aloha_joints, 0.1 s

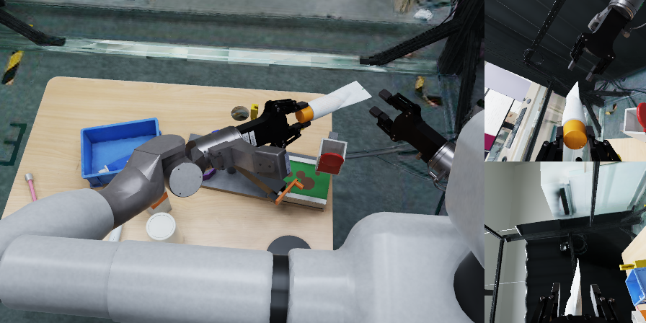R joints -10 -1 -6 -108 103 38 -15, 446 6 325, 68 74 3, -11 14 -98, 40. L joints -23 86 60 -116 -3 -27 10, 392 159 349, 57 -81 -16, -55 -23 -80, 28. Camera -147 225 1115, 49 4 -87, 8 -100 0
[-0.401, 1.496, 1.053, -2.025, -0.050, -0.466, 0.171, 0.40, -0.176, -0.017, -0.099, -1.884, 1.793, 0.671, -0.266, 0.57]

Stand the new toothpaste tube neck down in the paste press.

[-0.399, 1.491, 1.052, -2.024, -0.041, -0.464, 0.192, 0.00, -0.181, -0.006, -0.113, -1.892, 1.799, 0.661, -0.268, 0.57]
